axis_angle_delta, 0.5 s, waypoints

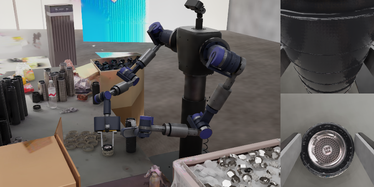R 572 95 62, 17 60 -78, 96 -27 1, 56. L 430 110 145, -8 -93 -36, -100 8 0, 64. Camera 939 1675 974, -32 -88 -34, -94 34 0

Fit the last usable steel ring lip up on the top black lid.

right position: 0.0 0.0 0.0; gripper: 6.7
left rotation: 0.31 0.05 -0.95 0.1; gripper: 8.7
